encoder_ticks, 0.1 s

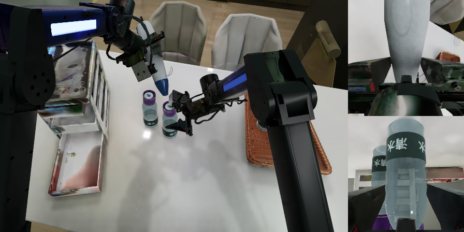R joints 12 148 92 -15 -55 -68, 430 2 91, -3 84 -54, -100 -3 1, 55. L joints -16 134 110 -30 21 153, 560 59 251, 44 -48 -76, 0 -85 53, 54. Camera -2 -8 693, 60 -1 -80, 2 -100 3
2184,3734,3092,1878,1422,1272,55,1868,3571,3304,1709,2292,3785,54

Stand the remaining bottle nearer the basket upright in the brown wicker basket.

2185,3734,3093,1874,1409,1271,41,1868,3571,3304,1709,2293,3785,14
